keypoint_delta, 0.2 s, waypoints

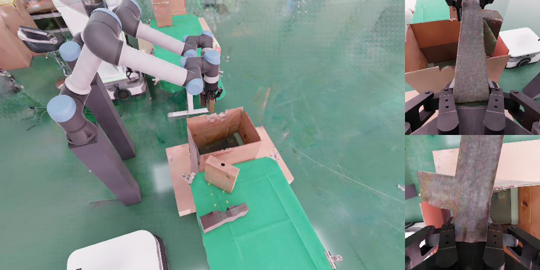R 47 831 867, 0 100 0, 98 0 18, 35. L 36 837 1062, 2 65 -76, -100 0 -4, 39. Camera 1187, 0 80 59, 100 0 0

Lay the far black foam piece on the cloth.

R500500500534500506466500494 L500500500460500498540501501
